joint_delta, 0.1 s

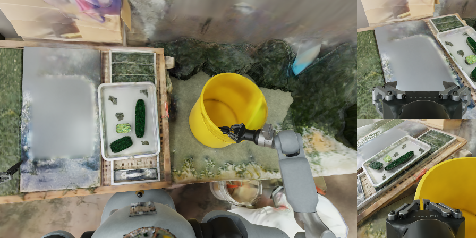R joints -123 15 87 102 46 -18 -67, 391 -368 289, 41 67 -62, 86 -52 1, 7. L joints 143 -53 -114 -122 -53 36 52, 294 465 318, 75 -30 -59, -36 -93 1, 102. Camera 134 13 1106, 35 -21 -91, -8 -98 19

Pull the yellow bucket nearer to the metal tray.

R495553518579486469510493
